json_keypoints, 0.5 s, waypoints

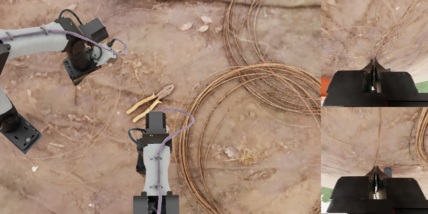R 160 -119 342, -12 13 -98, 53 -83 -17, 1. L 236 236 354, -8 -14 -99, -37 -91 16, 1. Camera 68 -258 1570, 22 19 -96, 65 -76 0
{"right": {"points": [174.9, -133.9, 460.0, 154.5, -110.1, 343.7, 165.5, -127.5, 340.1]}, "left": {"points": [245.8, 253.2, 472.3, 231.9, 226.2, 355.8, 239.7, 245.6, 352.3]}}

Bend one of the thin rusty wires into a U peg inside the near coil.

{"right": {"points": [183.6, -82.9, 462.5, 171.4, -54.8, 346.1, 177.3, -73.6, 342.6]}, "left": {"points": [232.9, 208.0, 470.6, 228.8, 178.4, 353.9, 230.8, 198.0, 350.6]}}
